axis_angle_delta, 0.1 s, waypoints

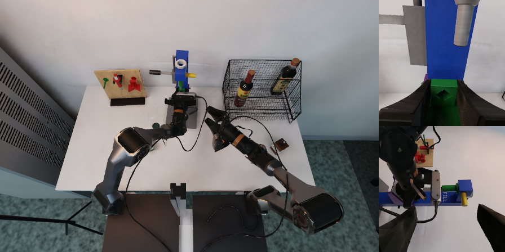R 281 -88 290, 71 70 -1, 0 2 100, 80. L 484 21 176, 99 -6 -13, -6 -100 1, 30. Camera -110 0 965, 46 -2 -89, 0 -100 2

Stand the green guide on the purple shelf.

right position: 0.1 0.0 0.1; rotation: 0.48 0.24 -0.84 0.4; gripper: 8.0
left position: 0.0 0.0 0.0; rotation: 0.36 0.92 0.17 0.8; gripper: 5.9
